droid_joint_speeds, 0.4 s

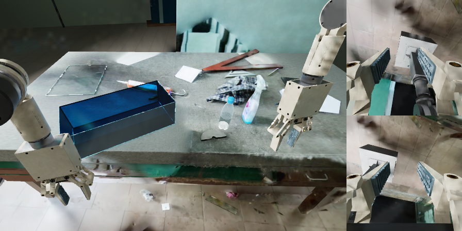R joints 40 85 129 32 -38 94 1, 537 -305 282, -19 -3 -98, 25 -97 -2, 45. L joints -68 79 34 -98 -147 71 -73, 418 246 219, -20 -5 -98, 24 -97 0, 45. Base. Head 0 44. Camera 257 0 657, 72 0 -69, 0 -100 0

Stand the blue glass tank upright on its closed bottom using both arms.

[0.00, 0.00, 0.00, 0.00, 0.00, 0.00, 0.00, 0.41, 0.00, 0.00, 0.00, 0.00, 0.00, 0.00, 0.00, 0.40, 0.044, 0.020, 0.019, 0.00, 0.00]
